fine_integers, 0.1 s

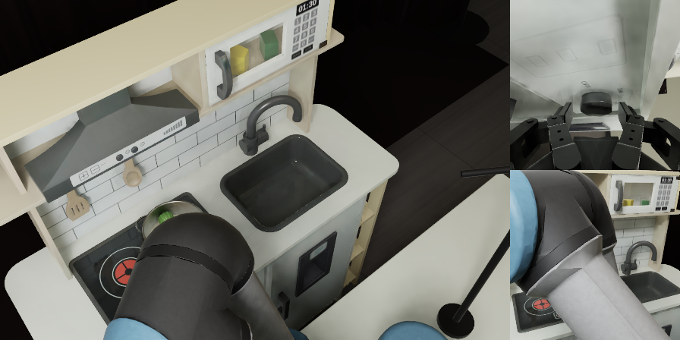R 298 106 -66, 64 -74 -21, 0 -28 96, 54. Camera -91 380 914, 50 -40 -77, -62 -78 0
29808,10626,-6582,17677,4826,6370,5414

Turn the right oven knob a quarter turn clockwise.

29794,10639,-6562,17675,4833,6371,4329
